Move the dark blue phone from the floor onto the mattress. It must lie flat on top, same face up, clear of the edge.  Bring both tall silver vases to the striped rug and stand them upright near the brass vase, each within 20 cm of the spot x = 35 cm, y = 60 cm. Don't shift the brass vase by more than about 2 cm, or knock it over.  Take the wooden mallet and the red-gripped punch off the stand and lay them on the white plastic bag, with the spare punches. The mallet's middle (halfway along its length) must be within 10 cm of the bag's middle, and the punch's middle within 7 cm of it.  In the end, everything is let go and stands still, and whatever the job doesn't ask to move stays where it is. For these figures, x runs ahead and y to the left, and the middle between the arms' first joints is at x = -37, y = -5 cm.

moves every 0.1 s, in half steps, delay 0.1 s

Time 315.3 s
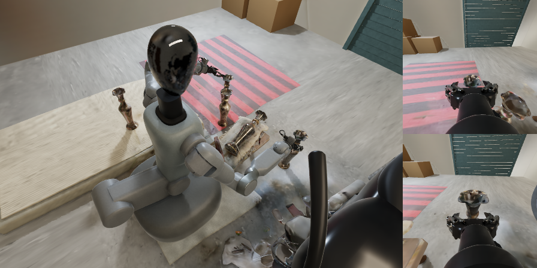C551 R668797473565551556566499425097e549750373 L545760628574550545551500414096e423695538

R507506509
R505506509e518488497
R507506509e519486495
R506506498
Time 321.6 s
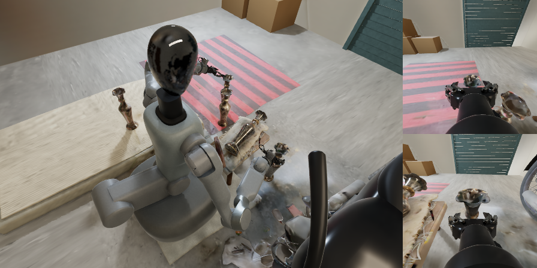C551 R632799448565551556565499424092e536749328 L545760628574550545551500414096e423695538

hold
R502496499
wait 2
R482482487
R465466473
R456456469498494501500
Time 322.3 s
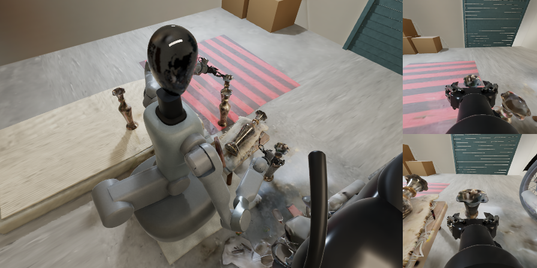C551 R630797446565551556565500424095e535748326 L545760628574550545551500414096e423695538

R454448471495488504500
R453438474491478505500e534428428
R452430476491472505500e551406425
R454424476487468506500
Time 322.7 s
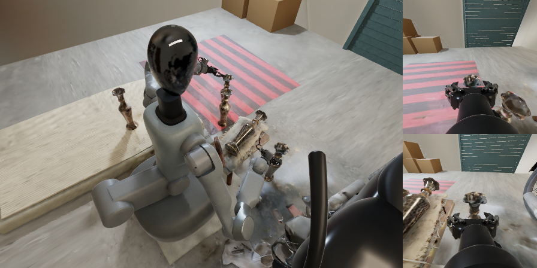C551 R620786441556556561573500432095e537739314 L545760628574550545551500414096e423695538

R449422481486466508500
R456404490487468506500
R457400496487468506500e570368468
R477438498492480502500e550402479
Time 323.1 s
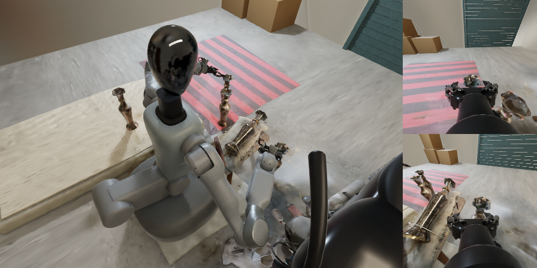C551 R608769439536565567588501452095e546721304 L545760628574550545551500414096e423695538

R499494484493496496500
R492516494
R496506499
hold
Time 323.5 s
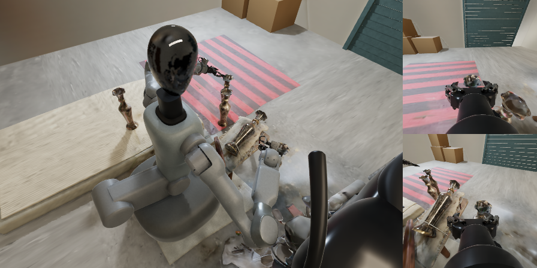C551 R607765438533566567590499456095e551711302 L545760628574550545551500414096e423695538

hold
hold
R480510504498494499500e500498500
R427534508491482496500e501494498
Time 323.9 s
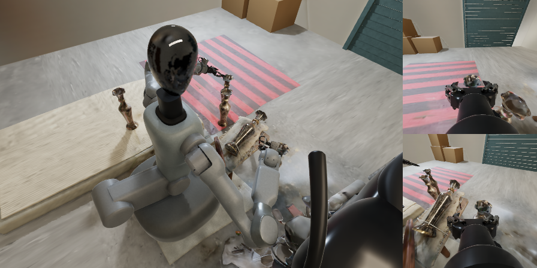C551 R606765438533567567590499457095e551710302 L545760628574550545551500414096e423695538

R358560511484466494500e500488494
R298570512481454491500e500486494
R264562503483448492500e500484492
R250542492489446497500e499482490
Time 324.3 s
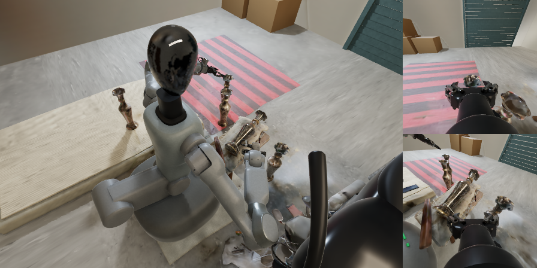C551 R577776440522572566597488481095e551708301 L545760628574550545551500414096e423695538

R268520483494450500500e497482490
R312502481499460502500e498486492
R381494484501476504500e499490496
R450498491499492502500e499496498
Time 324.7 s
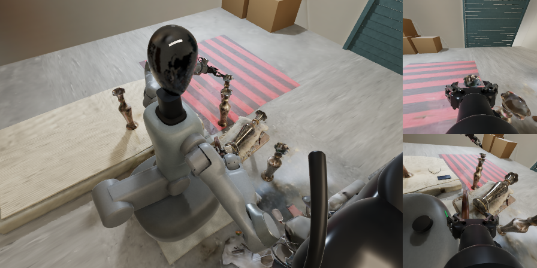C551 R536779438502574567598486512095e551706300 L545760628574550545551500414096e423695538

R489500497
hold
hold
hold
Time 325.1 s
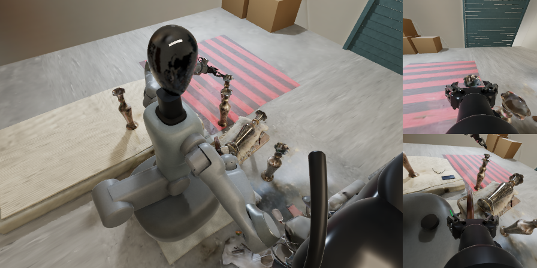C551 R533779437500574567598486514095e551706300 L545760628574550545551500414096e423695538

hold
R494514514503500495464
R488526530505500488464
R481534537505500490474
R482534538506498492492e506552536
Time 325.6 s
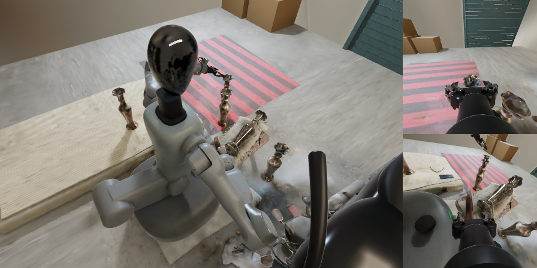C551 R532782441505573569597480514065e551712303 L545760628574550545551500414096e423695538

R490538536505498490500e510544537
R491538536505500490500
R492534531
R494528529
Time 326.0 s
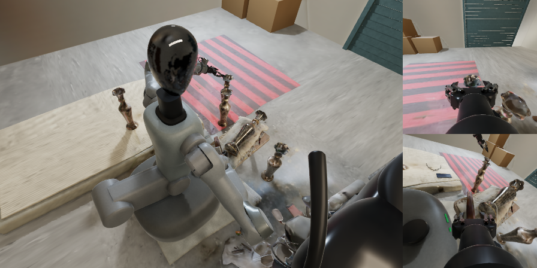C551 R531789448510569571595473513060e552721309 L545760628574550545551500414096e423695538

R500524523e515518529
R502514514e519502522
R498512509
R499512511
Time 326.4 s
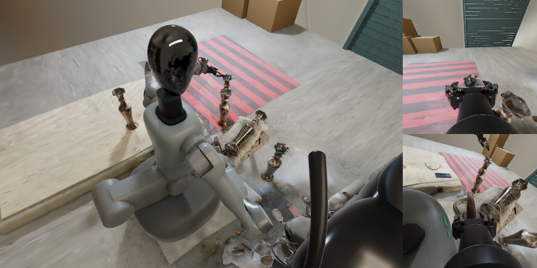C551 R531793452510569572595473513060e553725314 L545760628574550545551500414096e423695538

R501512512
R501510510e518498518
R501508510e522494519
R498510507
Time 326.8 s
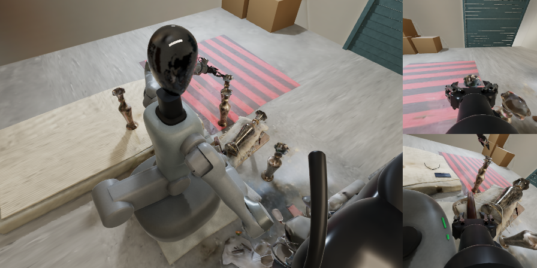C551 R531795454510569572595473513060e555726317 L545760628574550545551500414096e423695538

R498512507
R502508508
R504504505e513494511
R501500502e513492509
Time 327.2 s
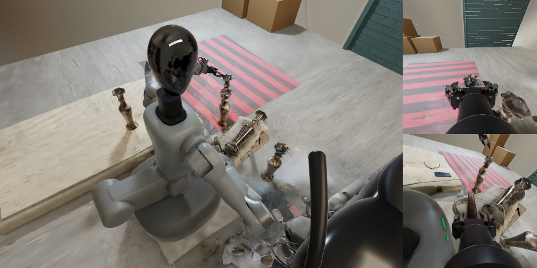C551 R531796456510569572595473513060e556727319 L545760628574550545551500414096e423695538

hold
hold
hold
hold
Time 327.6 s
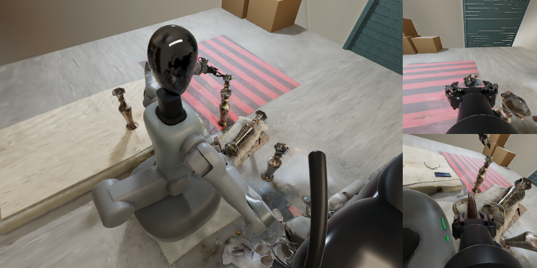C551 R531796456510569571595473513060e558726320 L545760628574550545551500414096e423695538

hold
R502500499499500498460
R502500499499500498460
R500500500500500500460
R498500501500500500462
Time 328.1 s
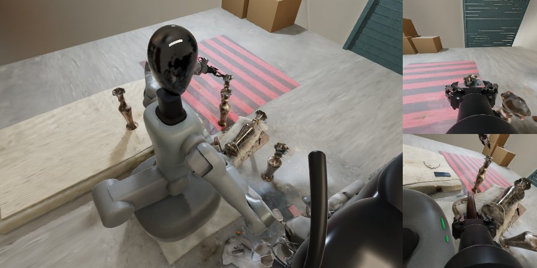C551 R531796456510569571595472513039e558726320 L545760628574550545551500414096e423695538

R498500501500500500462
R500500500500500500462
R509462495
R520424490500498500490
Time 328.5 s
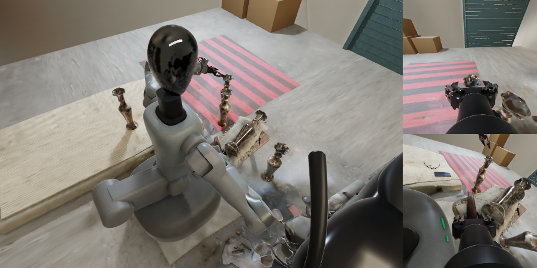C551 R531796455510570571595473513039e558724320 L545760628574550545551500414096e423695538

R535400490
R541402484503498497490e532416472
R542408480
R541412476500496500490
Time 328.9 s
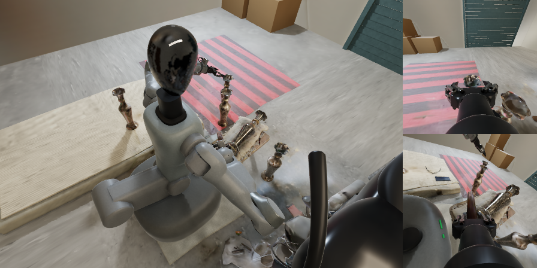C551 R537778452509569572595473515039e563712315 L545760628574550545551500414096e423695538

R544412479
R552408479
R548410478501500496490
R552412477
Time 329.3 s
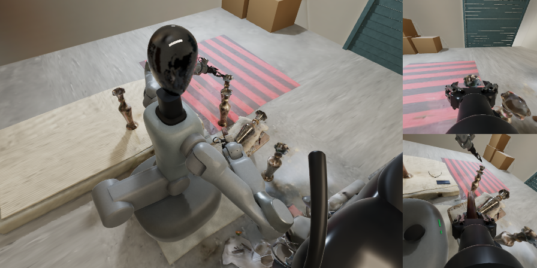C551 R544760448506570572595474517039e563696308 L545760628574550545551500414096e423695538

R533450484
R515484494
hold
hold
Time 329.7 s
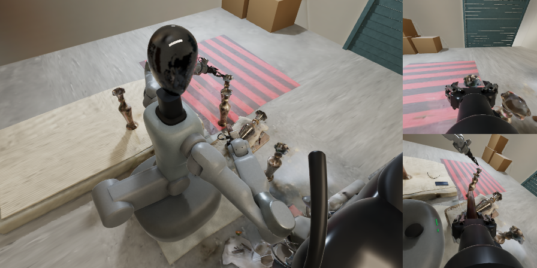C551 R549752446508569572595472517039e561688303 L545760628574550545551500414096e423695538

hold
hold
R505502503502500501490e497500497
R515508508505506505490e498504499
R534518515510514507490e498512501
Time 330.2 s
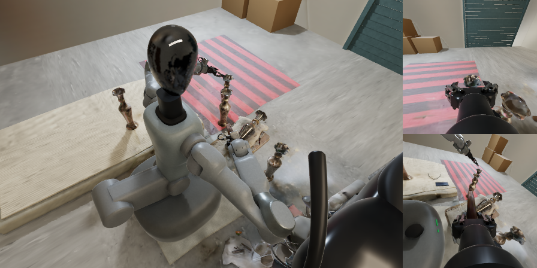C551 R549752446507568573595473516039e561688303 L545760628574550545551500414096e423695538

R548530522513520511490e499520504
R564546519516528512490e500528506
R579562509516538514490e497534505
R590586489515546516490e493540504
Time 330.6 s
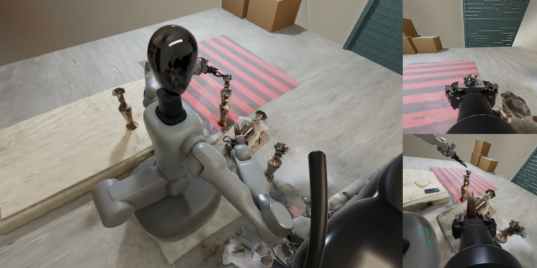C551 R560759450516561578598480496039e560692303 L545760628574550545551500414096e423695538

R600606465515554516490e488544501
R603630431511562516490e483548499
R598652391504568513490e478548496
R584666349497572511490e471548494
